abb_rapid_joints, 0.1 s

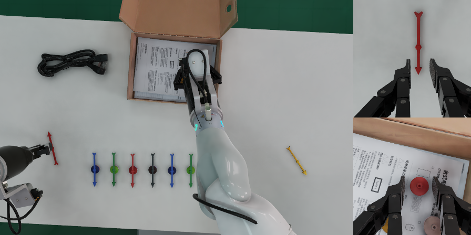R joints -77 99 58 33 -101 -37 143, 683 1 26, 58 9 -81, 16 -99 0, 35. L joints 64 -55 -66 -34 69 78 81, 441 403 47, 0 0 -100, -22 97 0, 25. Camera 589 40 835, -7 0 -100, 2 -100 0
T_ROB_R: MoveAbsJ [-76.6,99.3,57.8,33.1,-100.6,-37.1,142.6], vmax, fine, tool0;
T_ROB_R: g_MoveTo 35.4;
T_ROB_L: MoveAbsJ [64.1,-55.1,-65.6,-34.2,69.4,78.2,80.7], vmax, fine, tool0;
T_ROB_L: g_MoveTo 24.6;

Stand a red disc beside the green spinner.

T_ROB_R: MoveAbsJ [-76.8,99.8,58.3,31.5,-99.5,-37.7,140.4], vmax, fine, tool0;
T_ROB_R: g_MoveTo 0.0;
T_ROB_L: g_MoveTo 23.6;
